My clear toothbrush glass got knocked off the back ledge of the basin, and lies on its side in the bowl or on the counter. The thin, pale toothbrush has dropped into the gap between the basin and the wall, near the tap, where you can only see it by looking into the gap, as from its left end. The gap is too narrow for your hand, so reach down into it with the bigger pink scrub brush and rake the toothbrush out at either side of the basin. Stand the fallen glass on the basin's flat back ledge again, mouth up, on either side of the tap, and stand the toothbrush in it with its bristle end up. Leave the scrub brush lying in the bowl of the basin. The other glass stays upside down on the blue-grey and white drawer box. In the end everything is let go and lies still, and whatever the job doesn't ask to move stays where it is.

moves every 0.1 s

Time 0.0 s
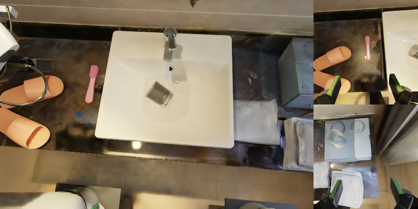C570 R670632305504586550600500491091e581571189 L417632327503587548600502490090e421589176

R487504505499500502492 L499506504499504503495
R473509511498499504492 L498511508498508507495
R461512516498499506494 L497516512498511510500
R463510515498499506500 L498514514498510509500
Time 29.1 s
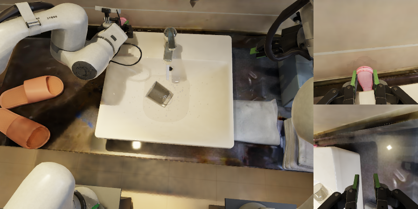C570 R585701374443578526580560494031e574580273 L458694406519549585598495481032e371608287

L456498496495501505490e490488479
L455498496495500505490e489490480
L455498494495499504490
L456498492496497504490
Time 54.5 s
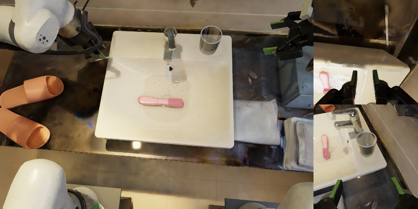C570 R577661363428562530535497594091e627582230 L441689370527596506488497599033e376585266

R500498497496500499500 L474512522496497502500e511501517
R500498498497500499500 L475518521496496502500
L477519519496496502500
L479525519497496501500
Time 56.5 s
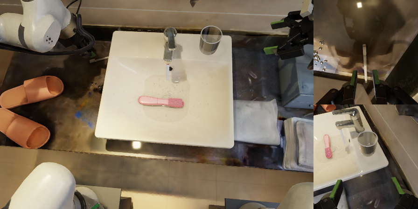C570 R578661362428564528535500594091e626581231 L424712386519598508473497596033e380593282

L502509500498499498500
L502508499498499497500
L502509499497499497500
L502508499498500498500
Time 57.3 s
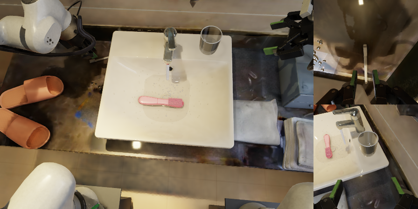C570 R577661362428564527535499594091e626581231 L425715386521597507472499596033e378595283

L498498499
L498498498
L498498498
L499499498
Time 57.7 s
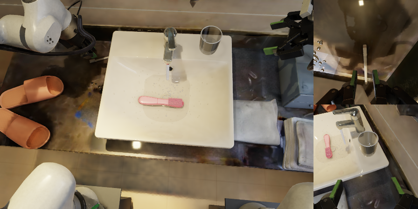C570 R577661362428564527535499594091e626581231 L425715386521598506472500596033e378595283

L499498498
L499498499
L499498499
L500510500
L500519501
L500527501
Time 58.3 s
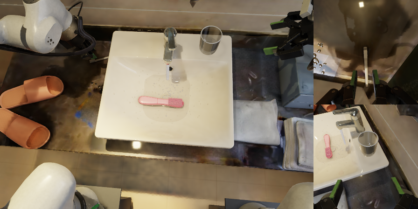C570 R577661362428564527535499594091e626581231 L424717385519598505474500596033e378596284

L502524503
L504523506
L504521508502498497500
L504520508502498497500
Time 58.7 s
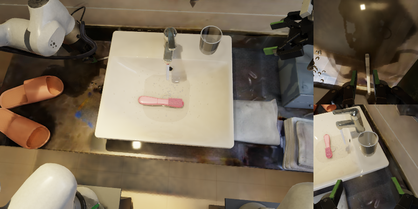C570 R577661362428564527535499594091e626581231 L423722384518598504475501597033e379598286

L505519508502498497500
L506515508502498497500
L506514508503498497500
L505514507503498497500
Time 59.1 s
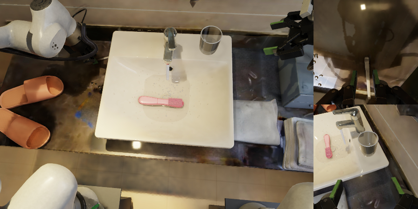C570 R577661362428564527535499594091e626581231 L423725385518598503476501597033e378600288

L505513507503497497500
L505513506502497497500e501507507
L505513506502497497500e501507507
L506510506502497497500
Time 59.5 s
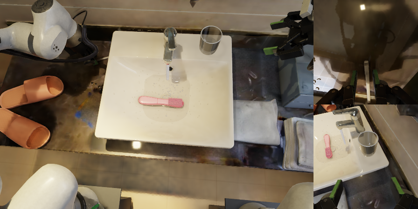C570 R577661362428564527535499594091e626581231 L423727385518598503475501597033e379601289

L506508506502497497500
L506506506502497496500
L506506506502497496500
L506506505502497496500
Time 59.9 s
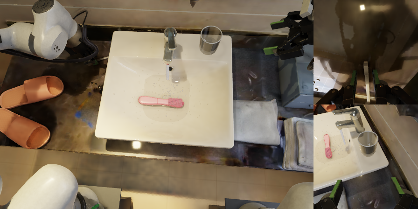C570 R577661362428564527535499594091e626581231 L423728385518598504476501597033e379601289

L506506505502497496500
L506506503501498497500
L505504502500498498500
L504501501
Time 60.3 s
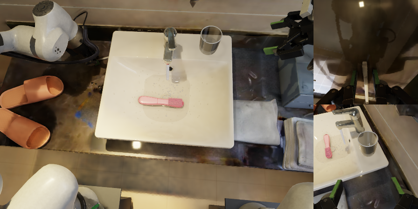C570 R577661362428564528535499594091e626581231 L425730386520598505474500596033e378602290

L502499501
L500498501
L499498500
L498499499
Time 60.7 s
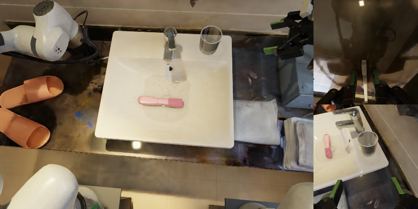C570 R577661362428564527535499594091e626581231 L425729387521598506473500596033e379602290

L498499499
L498499499
L499499499
L499499498
L499499498
L499499498
L499499498500501500466
L499499498500501500466
L499499498500501500470
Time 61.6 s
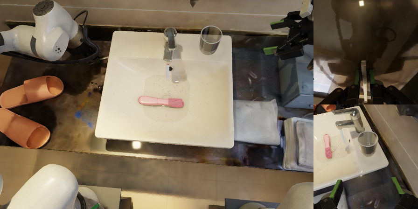C570 R577661362428564527535499594091e626581231 L425729387521598506473500596015e379602290

L499499498500501500480
L499499498500501500489
L499499498500501500493
L499499498500501500493
L499499498500501500493
L499499498
L499500498
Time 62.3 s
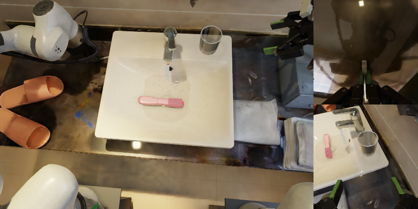C570 R577661362428564527535499594091e625581231 L425729387521598506473500596007e379602290

hold
hold
L493486497
L486472495
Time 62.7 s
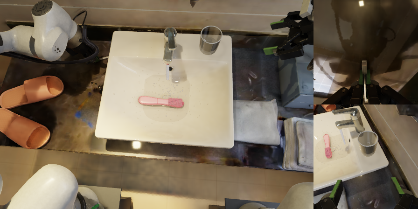C570 R577661362428564527535499594091e625581231 L424728386521598506474500596007e378602289

L487473496
L490480496
L497491496
L503497497
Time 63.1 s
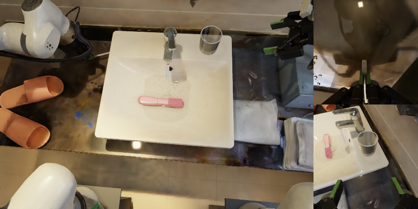C570 R577661362428564527535499594091e625581231 L420722386520598507473499596007e377598285

L504499498
L502499500
hold
hold
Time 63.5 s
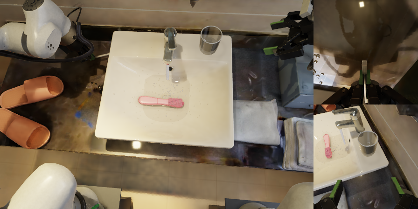C570 R577661362428564527535499594091e625581231 L421722385521598505474500597007e377598285

L499499502
L499500502
L499500502
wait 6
L484486495
L468472489501501501493
L464452496504508504493
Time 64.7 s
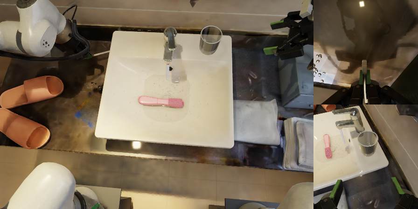C570 R577661362428564527535499594091e625581231 L417718385521597506474500597007e376596282

L467439502508514508493
L480431508510519511493e526457472
L492429511510522514493e536456476
L505432509510523516493
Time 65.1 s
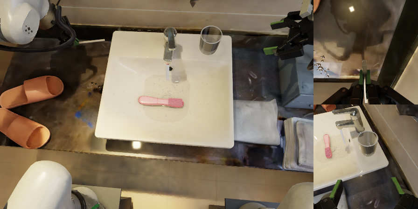C570 R577661362428564527535499594091e625581231 L412698390517598513491488599007e379588274

L513435507511523517493
L526441502512523517493
L534448496512523516493
L543455491512522517493e557461473
